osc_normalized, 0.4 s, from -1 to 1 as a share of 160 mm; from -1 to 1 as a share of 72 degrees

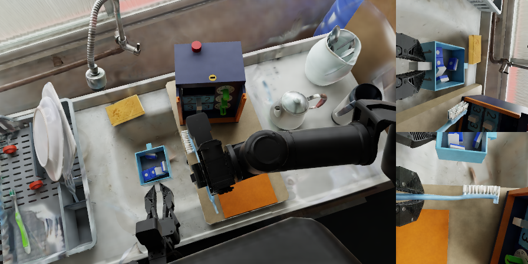R 302 -52 88, 16 3 -99, 3 -100 -3, 8. L 312 80 57, 88 -9 -47, -5 -99 11, 14. Camera 151 12 874, 33 -10 -94, -29 -96 0

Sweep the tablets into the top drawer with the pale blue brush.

[0.218, 0.312, -0.023, 0.072, -0.018, -0.034, 1.00, -0.020, 0.635, 0.308, 0.069, -0.008, -0.203, 1.00]
